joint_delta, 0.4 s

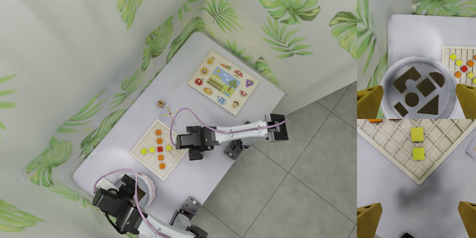R joints 45 75 53 -56 1 1, 179 -56 119, 16 14 -98, 69 -72 1, 94. L joints 11 78 93 -79 3 7, 286 279 294, 43 3 -90, 6 -100 0, 94. Camera 155 66 1352, 11 -14 -98, -78 -62 0

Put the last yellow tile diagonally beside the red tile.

R500499498497496497501 L500500500500500500501
